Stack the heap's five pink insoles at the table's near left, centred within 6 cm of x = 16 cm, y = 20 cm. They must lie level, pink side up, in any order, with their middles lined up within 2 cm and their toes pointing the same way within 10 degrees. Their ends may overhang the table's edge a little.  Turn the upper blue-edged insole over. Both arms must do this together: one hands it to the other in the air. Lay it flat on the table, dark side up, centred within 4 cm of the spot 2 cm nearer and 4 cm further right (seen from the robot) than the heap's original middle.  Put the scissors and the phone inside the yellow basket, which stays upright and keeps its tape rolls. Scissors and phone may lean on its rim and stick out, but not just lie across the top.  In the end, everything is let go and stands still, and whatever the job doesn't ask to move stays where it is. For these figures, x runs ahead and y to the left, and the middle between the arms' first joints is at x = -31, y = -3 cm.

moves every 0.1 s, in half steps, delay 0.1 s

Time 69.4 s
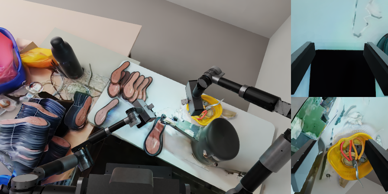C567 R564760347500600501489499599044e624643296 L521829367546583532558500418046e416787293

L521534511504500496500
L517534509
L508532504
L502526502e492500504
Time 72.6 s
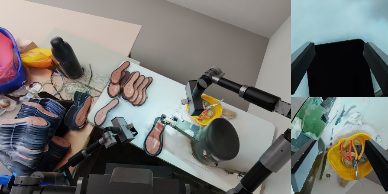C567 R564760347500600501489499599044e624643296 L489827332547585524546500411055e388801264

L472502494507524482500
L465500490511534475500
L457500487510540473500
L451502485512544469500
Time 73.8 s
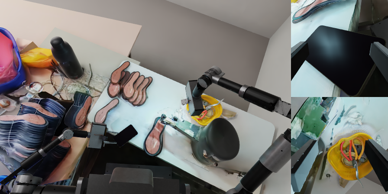C567 R564760347500600501489499599044e624643296 L460828318591542500477551417058e336782251

L483522485554510493500
L489522487554508493500
L493520488548508493500
L496520492544506495500
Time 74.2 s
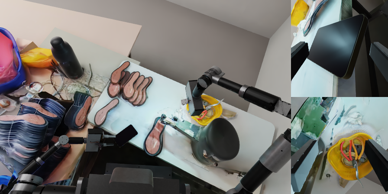C567 R564760347500600501489499599044e624643296 L457832315594534509475581447058e337784238

L498514494532504496500
L498508494520502497500
L498504498508500500500
Le512506491
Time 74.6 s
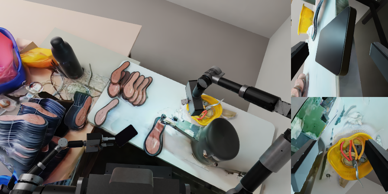C567 R564760347500600501489499599044e624643296 L457835314594530513476589462058e341786232

Le512506493
hold
hold
hold
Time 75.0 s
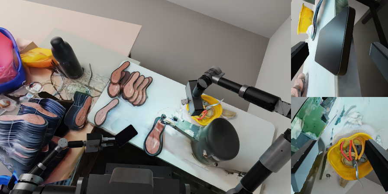C567 R564760347500600501489499599044e624643296 L457835314594531513476589462058e343787231

L516506501
L530510504
L536512504
L540512504e544526499
L538510504e546526497
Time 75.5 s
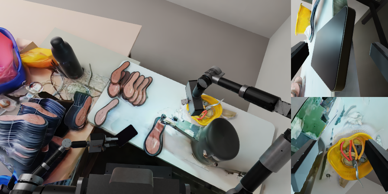C567 R564760347500600501489499599044e624643296 L463838315594531513476589462058e347790232

L536510506
L518506503
L506500500
hold
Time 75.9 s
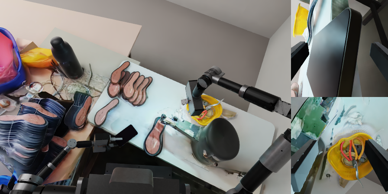C567 R564760347500600501489499599044e624643296 L468839315594531512476589461058e352793232

hold
L500500500500500500460
L500500500500500500460
L500500500500500500467
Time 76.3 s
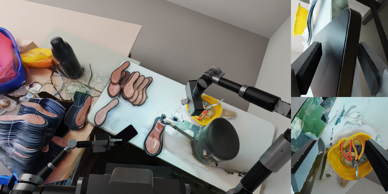C567 R564760347500600501489499599044e624643296 L468838315594530512476589462024e352793232

L500500500500500500477
L500500500500500500477
L500500500500500500478
L500500500
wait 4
L498482502
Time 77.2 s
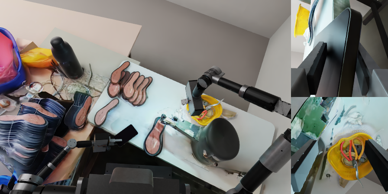C567 R564760347500600501489499599044e624643296 L468838315594530512476590462023e352793232

L496464502
L496430502500500500480
L494406504500500500483
L497402510488502493487
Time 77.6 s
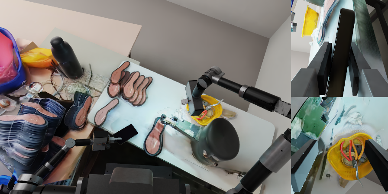C567 R564760347500600501489499599044e624643296 L468824317594530513477589461011e349791234

L501408516473502488490e496500530
R485498491496506500500 L505420524463500482491e510508537
R471496482490510501500 L510424529452498475491
R448494467484516501500 L516430529448500473491
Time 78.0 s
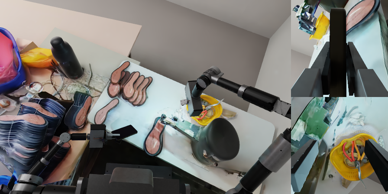C567 R561760344500600497493503600044e621643297 L468808319598520504487575435010e348791240

R429492456478522501500 L524434529450500475491
R417488449474526502500 L539440520451504477491
R404488442472530502500 L551440513448508475491
R413490447474526500500 L565442508449512477491
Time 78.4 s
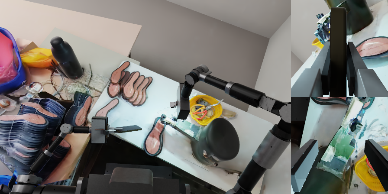C567 R544757333496598478513522597044e611644301 L476795324600502498497543410010e353793250

R425492454476522501500 L574448504451514479491
R448496469484514501500e477518517 L586448499451514477491e580526535
R465498478490510501500 L592448497449514477491e594528526
R500500500500500500500 L500500500500500500491
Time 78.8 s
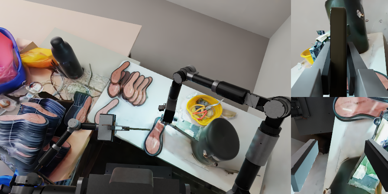C567 R531756326491594466525535590044e604646305 L481791325600495494495526404010e358795256

R500500500500500500500 L500500500500500500491
R492498494 L492504500
R496500498 L496502500
L490504501
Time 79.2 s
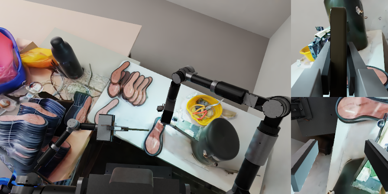C567 R531756326491594466525535590044e604646305 L482791324600495493494525403010e357794256

L490502501
L498500500
hold
hold
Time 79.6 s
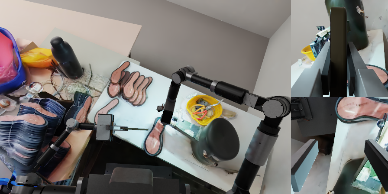C567 R531756326491594466525535590044e605646305 L481791324600495493495526403010e356794256

hold
R517498487 L514498493
R533498474 L527496486498498498491
R536496472500500502500 L533494482494498498491
R500500500 L500500500500500500491
R500500500 L500500500500500500491
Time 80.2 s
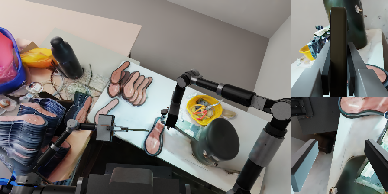C567 R536755323491594467525535590044e609645303 L482791324600496493494526404010e356794256

R508502492 L502500494
R504500496
hold
hold
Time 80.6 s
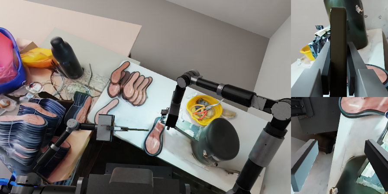C567 R536756321491594466524535590044e612646303 L482791324600496493494525403010e356794256

R500498500503498510500
R498496498503494520500
R494494496504490534500
R492492496507486548500
R492490496508484560500
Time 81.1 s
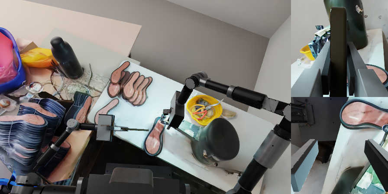C567 R535755321471590469508535593044e627653301 L482791324600496493494525403010e356794256

R492488494508484564500
R492488494508484566500
R494488496506484566500
R492490492506482566500
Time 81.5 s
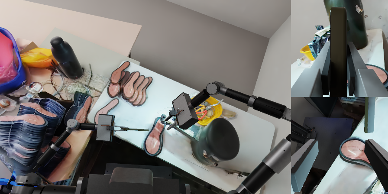C567 R532752320435569467478525594044e651675298 L482791324600496493494525403010e356794256

R494490494508484564500e553606481
R494492496505486558500e523560491
R496496496505488550500
R498498498502492534500
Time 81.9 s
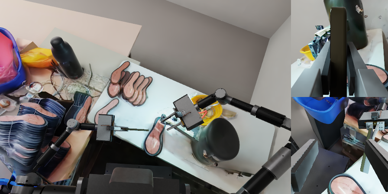C567 R530748318416536460459504591044e660692296 L482791324600496493494525403010e356794256

R498500498501494520500e487494515
R498502498503496510500e489490511
R500504500
hold
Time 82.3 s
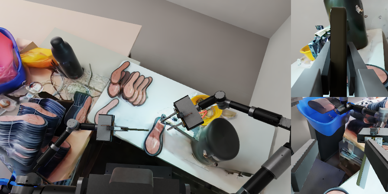C567 R530749318413528459457500590044e659692297 L482791324600496493494525403010e356794257

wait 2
R498500504497504490500 L504486504500500504491
R497502510497506480500 L509472510500500508491
R493502518496510466500e461402510 L513460511500502508491
R491502525493514452500e437368512 L515454513501502510491
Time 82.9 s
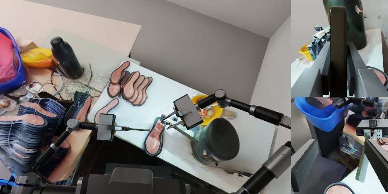C567 R529750321416540462463509592044e654681298 L484786324600499492492524403010e355792260

R492498529493514442500 L521456515496502506491
R490498533492516438500 L525462513492502502491
R490502533492516436500 L539462516473504490491
R488502531492514436500 L551460519459508478491
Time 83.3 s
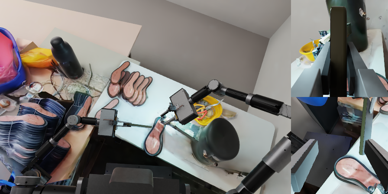C567 R527749327437571467483529594044e631654300 L489778328600499490491513401010e358791269

R490502533492516434500 L565456522450510471491
R490502531492516436500e325436494 L572456524446510469491
R490502531492514440500e338466498 L567460522448510473491
R490502527495512448500 L559466521455508477491
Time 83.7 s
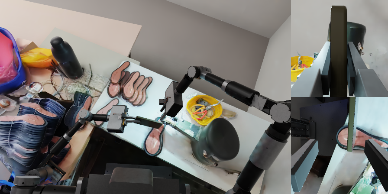C567 R525749334472590467512538592044e599639299 L503770333596474489483477404010e374796272

R491504519496510464500 L541476516469504482491e570516490
R495504512497506476500 L529482510479504487491e553512489
R498504504499502488500 L514492505490502495491
L504498502
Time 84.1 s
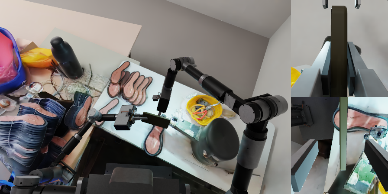C567 R524749337488593466524536590044e581638299 L510765335592463491477464410010e385798272

hold
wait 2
R496518494
R493536488
R493550482
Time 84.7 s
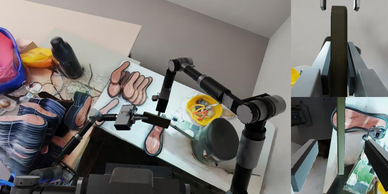C567 R524753336488594467524535590044e579639300 L510765335592463491477464410010e385798272

R491558479
R493548480
R495542482e507520518
R497522490e511514513
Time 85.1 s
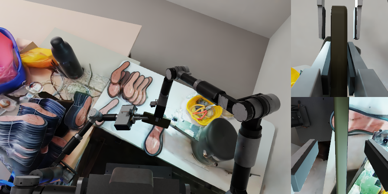C567 R523764333489594467524535591044e578642302 L510765335592463491477464410010e385798272

R498506496
hold
hold
hold
